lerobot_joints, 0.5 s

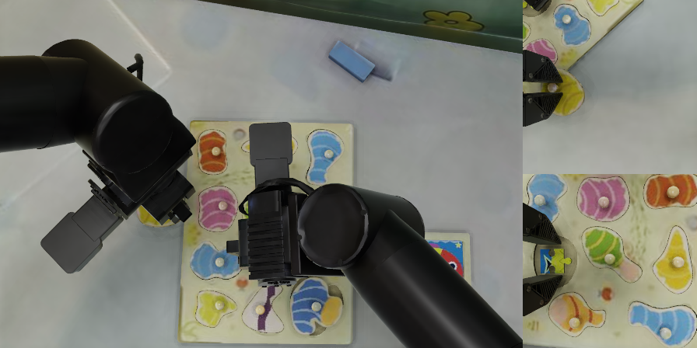R joints -21 -2 53 -60 -76 48 -54, 256 14 16, 0 0 -100, 17 -99 0, 36. L joints -59 29 -108 -76 -80 -45 -30, 299 155 55, -1 -1 -100, 60 80 -1, 11. Camera 157 15 1035, 20 3 -98, 13 -99 0
{"right_j1.pos": -20.6, "right_j2.pos": -2.3, "right_j3.pos": 52.5, "right_j4.pos": -60.2, "right_j5.pos": -75.6, "right_j6.pos": 48.3, "right_j7.pos": -53.5, "right_grip.pos": 35, "left_j1.pos": -59.3, "left_j2.pos": 29.2, "left_j3.pos": -107.5, "left_j4.pos": -76.5, "left_j5.pos": -79.5, "left_j6.pos": -45.4, "left_j7.pos": -29.6, "left_grip.pos": 11}

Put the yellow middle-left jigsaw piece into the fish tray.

{"right_j1.pos": -23.1, "right_j2.pos": -3.6, "right_j3.pos": 58.4, "right_j4.pos": -59.1, "right_j5.pos": -80.9, "right_j6.pos": 44.7, "right_j7.pos": -53.5, "right_grip.pos": 35, "left_j1.pos": -59.3, "left_j2.pos": 29.2, "left_j3.pos": -107.5, "left_j4.pos": -76.5, "left_j5.pos": -79.5, "left_j6.pos": -45.4, "left_j7.pos": -29.6, "left_grip.pos": 8}
